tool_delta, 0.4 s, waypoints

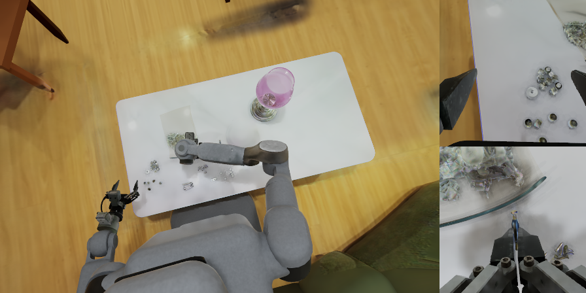R -141 1192 128, 0 100 0, 100 0 1, 7. L -443 1050 -3, 2 59 81, 100 -2 0, 88. Camera 1232, 0 99 15, 100 0 0

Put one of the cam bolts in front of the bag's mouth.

R472453507501500487493
